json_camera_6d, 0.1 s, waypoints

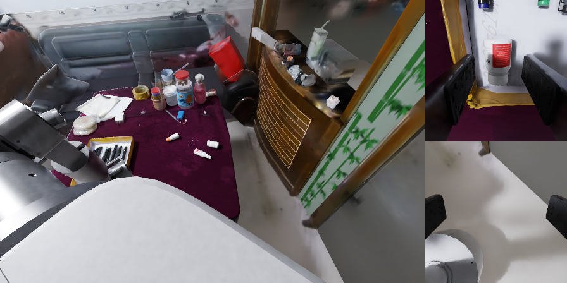R 517 515 631, 25 32 91, 81 44 -38, 94. L -610 158 925, 0 65 76, 100 -6 5, 41. Base. Head 34 49. Camera 870, -1 -66 -75
{"right": {"position": [0.517, 0.515, 0.631], "rotation": [0.528, -0.836, 0.152, 0.813, 0.445, -0.376], "gripper": 0.094}, "left": {"position": [-0.610, 0.158, 0.925], "rotation": [-0.081, -0.756, 0.649, 0.997, -0.063, 0.051], "gripper": 0.041}, "base": [0.000, 0.000, 0.000], "head": [0.601, 0.848]}

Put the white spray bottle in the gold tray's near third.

{"right": {"position": [0.517, 0.514, 0.631], "rotation": [0.527, -0.837, 0.147, 0.813, 0.445, -0.376], "gripper": 0.094}, "left": {"position": [-0.600, 0.151, 0.931], "rotation": [-0.079, -0.755, 0.651, 0.997, -0.062, 0.049], "gripper": 0.039}, "base": [0.000, 0.000, 0.000], "head": [0.597, 0.848]}
